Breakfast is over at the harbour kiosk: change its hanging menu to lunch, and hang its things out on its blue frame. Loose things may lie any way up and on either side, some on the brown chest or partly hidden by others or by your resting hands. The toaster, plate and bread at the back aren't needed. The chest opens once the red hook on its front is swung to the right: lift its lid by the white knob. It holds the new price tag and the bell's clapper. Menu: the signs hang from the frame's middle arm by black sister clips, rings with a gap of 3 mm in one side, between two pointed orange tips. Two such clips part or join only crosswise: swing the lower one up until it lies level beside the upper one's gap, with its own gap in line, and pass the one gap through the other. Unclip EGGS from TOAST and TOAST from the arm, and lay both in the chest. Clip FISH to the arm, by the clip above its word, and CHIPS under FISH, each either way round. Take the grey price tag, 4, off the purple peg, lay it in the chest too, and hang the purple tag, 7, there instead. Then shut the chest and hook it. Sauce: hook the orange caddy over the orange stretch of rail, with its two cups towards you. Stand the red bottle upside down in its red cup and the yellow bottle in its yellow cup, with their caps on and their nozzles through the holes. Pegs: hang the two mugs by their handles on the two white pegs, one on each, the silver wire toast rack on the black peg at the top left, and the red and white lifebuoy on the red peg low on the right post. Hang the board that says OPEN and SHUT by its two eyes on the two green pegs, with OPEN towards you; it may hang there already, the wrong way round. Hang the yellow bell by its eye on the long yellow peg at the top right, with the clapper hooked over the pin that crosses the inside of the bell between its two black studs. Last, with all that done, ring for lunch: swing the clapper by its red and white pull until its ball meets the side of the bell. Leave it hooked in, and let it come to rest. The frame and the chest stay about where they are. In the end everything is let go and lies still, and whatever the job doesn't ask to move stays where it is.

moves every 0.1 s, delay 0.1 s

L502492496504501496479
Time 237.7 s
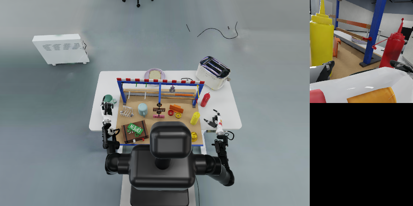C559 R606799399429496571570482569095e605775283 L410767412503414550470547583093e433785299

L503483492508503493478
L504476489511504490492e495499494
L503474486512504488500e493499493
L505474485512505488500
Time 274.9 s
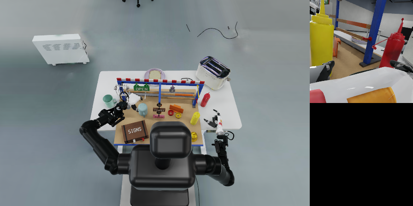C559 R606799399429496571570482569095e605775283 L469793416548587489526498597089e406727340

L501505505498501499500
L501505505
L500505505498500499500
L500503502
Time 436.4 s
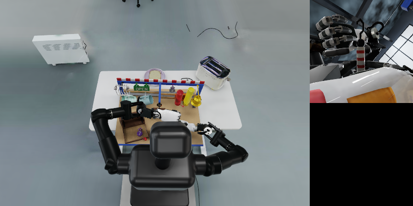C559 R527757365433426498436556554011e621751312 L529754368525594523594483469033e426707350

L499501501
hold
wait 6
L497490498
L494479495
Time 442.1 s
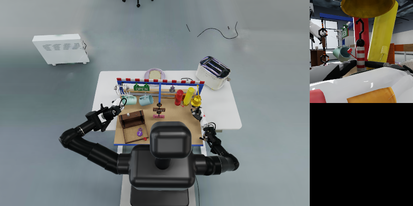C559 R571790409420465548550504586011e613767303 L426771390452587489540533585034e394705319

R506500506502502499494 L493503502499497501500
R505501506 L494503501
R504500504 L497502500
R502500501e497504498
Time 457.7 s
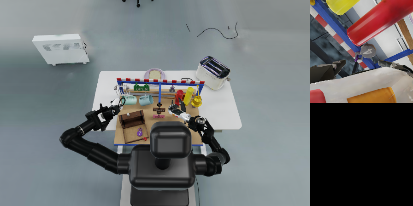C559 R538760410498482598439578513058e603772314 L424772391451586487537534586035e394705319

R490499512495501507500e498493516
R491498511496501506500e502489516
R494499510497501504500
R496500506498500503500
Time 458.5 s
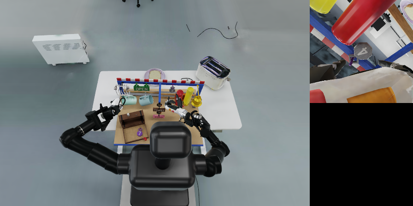C559 R532760417503491600429570508058e602767323 L424772391451586487537534586035e394705319

R496500505498500503500
R497500503e505491507
Re507491505
hold
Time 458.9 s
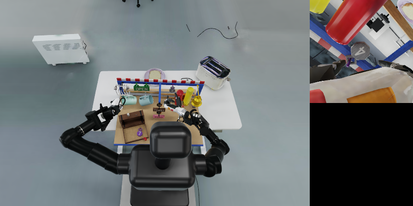C559 R531760418503494600427568507058e602765325 L424772391451586487537534586035e394705319

hold
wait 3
R502499507500501501500
R504498513
R502497509
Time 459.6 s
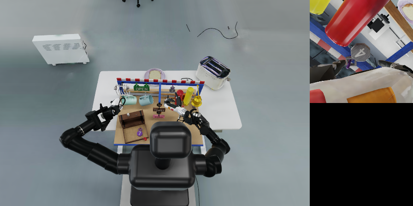C559 R532760421504494600426567507059e603763327 L424772391451586487537534586035e394705319

R501497508e505489507
R500498509e505487508
R502498510
R501498507
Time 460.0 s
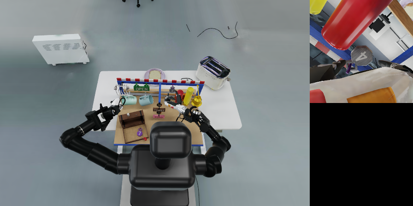C559 R532759424504494600426567507059e603761329 L424772391451586487537534586035e394705319

R500498506
R499499506
R499499507e502490506
R500499506e504489506
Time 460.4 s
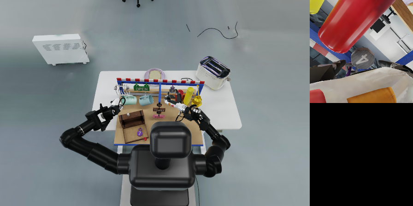C559 R532759426504494600426567507059e603759331 L424772391451586487537534586035e394705319

R501498504
hold
hold
hold
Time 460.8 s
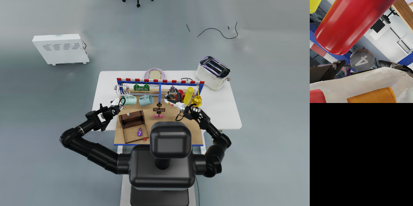C559 R532759428504494600427568507059e603757332 L424772391451586487537534586035e394705319

R500499500501500501460
R500499500501500501460
R500501500500500500462
R500501500500500500464
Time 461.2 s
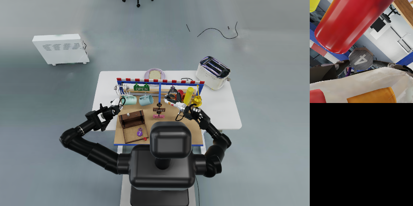C559 R532758428504493600426567508041e603757332 L424772391451586487537534586035e394705319

R500501500500500500464
R500501500500500500464
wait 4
R500496497
R500491493
R500492488
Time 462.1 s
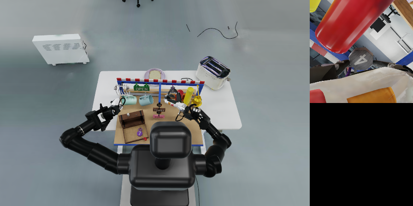C559 R532757426504493600426567508040e604757331 L424772391451586487537534586035e394705319

R499496487
R499498489
R499498492
R500498493
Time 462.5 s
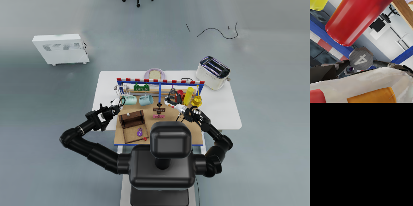C559 R532757422504493600426567507040e606757330 L424772391451586487537534586035e394705319

R500498493e506496497
R499497492e506496497
R499497492
R499497494
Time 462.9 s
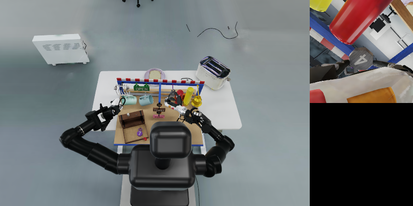C559 R532757419504493600426567508040e607757328 L424772391451586487537534586035e394705319

R499498497
R499498499
R499498499
R499498499
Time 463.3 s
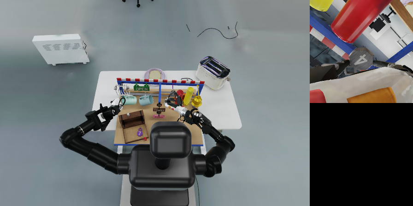C559 R532757419504493600426567508040e608757328 L424772391451586487537534586035e394705319

R499498499
hold
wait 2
R498494490504496501490 L508496498498500496530
R495489480507492501490 L516492496496501491530
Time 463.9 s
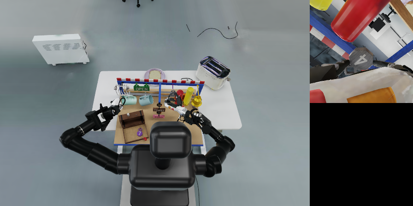C559 R532756418503492600426566507040e608757327 L424772390452587486538535586042e394705319

R492489473508490501490 L520488497496502488514
R490488470509489502490 L520487496496501487500
R491491475507492502490 L516489497496501489500
R489493476506492501490 L516490497496502490500
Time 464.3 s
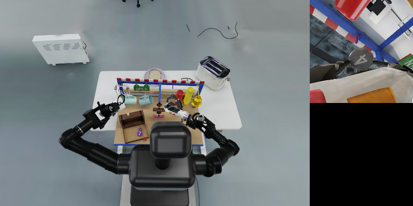C559 R528751407489480597423564505040e613756322 L432769388467592480545534583061e394704318

R485492472507491502490 L518489496496501489500
R484492471507491502490 L518489497496501489500
R482494472507491502490 L517489497496502489500
R480494472508491502490 L518489497496502489500
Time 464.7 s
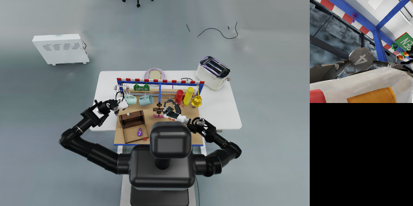C559 R522747396478469593421561502040e615757318 L439765386482595474552531580061e394704318

R479495472507491502490 L518489497496501489500
R478496473508490503490e493513496 L520489496496502488500
R477497473510490504490e490515497 L521489495495502487500
R481500479507492503490 L517491496496501489500
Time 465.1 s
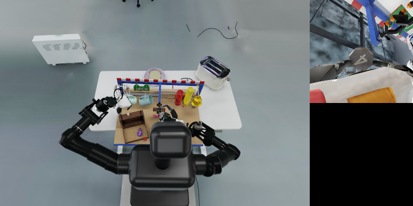C559 R514744384467456584418558498040e613760317 L447760384498595468559527576061e394704318

R480502479508491503490 L520489496495502488500
R477501477511489503490 L525487494493503485500
R485502486507493502490 L516492497496501491500
R486502489508493502490 L515492496496501490500
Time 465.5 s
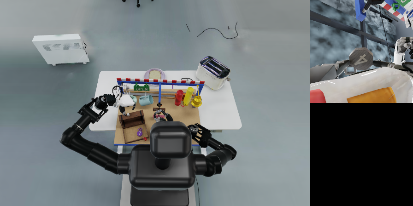C559 R505744375459444572416554494040e609764318 L456756382515591461565521573061e394705320

R481503484511490503490 L524488493494502485500
R480506486511489504490 L527487494493502483500
R482506490510489504490 L527487493493503484500
R485506494508491503490 L527487493493503484500
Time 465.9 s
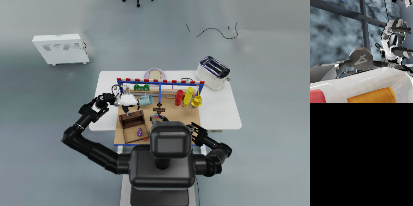C559 R498745369453431555414550490040e604766322 L467750379534580451571511569061e395706322

R487505496506493502490 L527486493493502483500
R492504498503497501490e496492514 L526488493493502484500
R497502500e503488512 L523489494494502486500e501513508
L517493495496502490500e500513506
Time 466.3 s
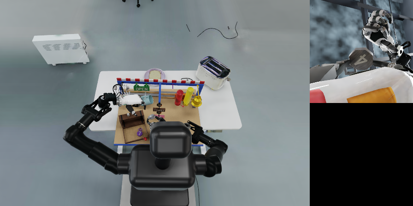C559 R495746368452427548413548487040e600766326 L478745376550566443575500566061e396709325

L513495496496501492500
L513494497497501492500
Re503491507 L512494497498501493500
Re504489509 L509496497498501495500
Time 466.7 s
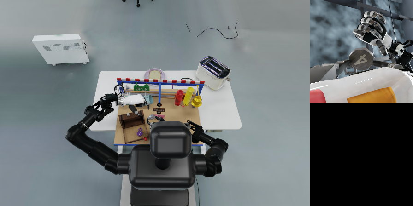C559 R495746368452427548413548487040e601764327 L483743375556558440575495566061e396712327

L506498498498501497500
L506498498498501497500
L506496498499501496500
Re503490508 L507496498499501496500
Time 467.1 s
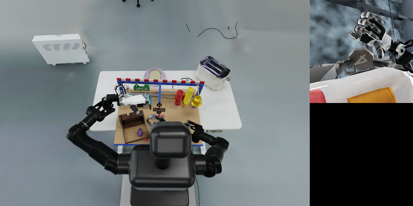C559 R494747368451427548414549487040e602762329 L486741375558553438576493565061e397714328

Re503488509 L507496498498501496500e500510503
L506498498499500497500e500511502
L502500499
hold
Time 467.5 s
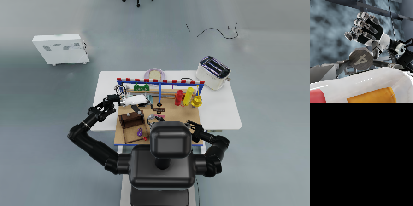C559 R494746368451427548414549487040e602760331 L488740374560549437576491565061e397716328

hold
hold
hold
hold
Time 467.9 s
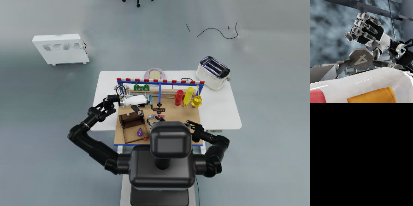C559 R494746368452427548414549487040e602760331 L488740374560549437575491565061e396716328

hold
hold
L504503496
L508507493500501500500
L506506494
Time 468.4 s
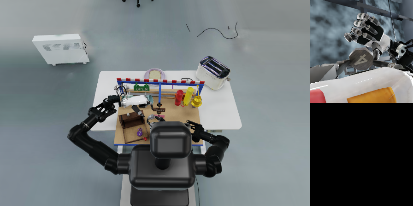C559 R494746368452427548414549487040e602760331 L489741373560550437576490565061e396717328

L505506495
L505506495
L505506494
L504505496
